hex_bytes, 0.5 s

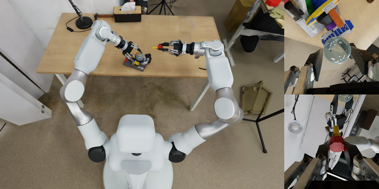R 111 641 663, -98 11 18, -13 34 -93, 24. L -13 756 695, 67 74 7, 55 -55 63, 50. Camera 877, 1 88 48, 100 -1 0

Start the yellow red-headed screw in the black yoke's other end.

A6487182E762A1C737DF28027FE804800800800A0E
